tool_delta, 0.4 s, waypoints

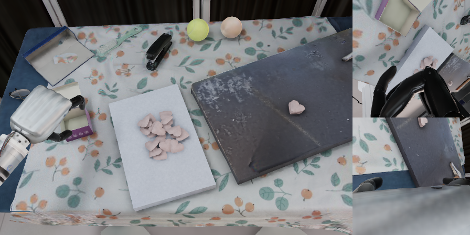R 445 599 285, -42 74 52, 12 -53 84, 97, tips -17 71 142, -22 155 140, -27 82 85, -45 82 84, -55 84 62. L -272 609 362, 50 85 16, 51 -44 74, 53, tips 32 86 125, 48 130 135, 39 81 78, 58 80 75, 65 81 53. Camera 740, -6 86 51, 100 7 0

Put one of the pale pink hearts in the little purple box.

R500500500500500500499 L459580619530498536489t499502498i500498500
